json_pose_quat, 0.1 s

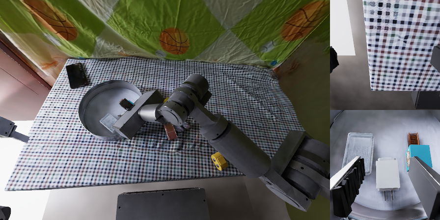R 505 158 103, 40 50 -76, 78 -62 1, 44. L 412 535 104, -2 1 -100, 1 -100 -1, 96. Camera 265 51 580, 46 -9 -88, -6 -100 7
{"right": {"position": [0.505, 0.158, 0.103], "rotation": [0.147, -0.845, -0.410, -0.310], "gripper": 0.044}, "left": {"position": [0.412, 0.535, 0.104], "rotation": [0.005, -1.000, -0.006, 0.009], "gripper": 0.096}}

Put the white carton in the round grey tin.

{"right": {"position": [0.506, 0.158, 0.112], "rotation": [0.147, -0.845, -0.409, -0.311], "gripper": 0.043}}
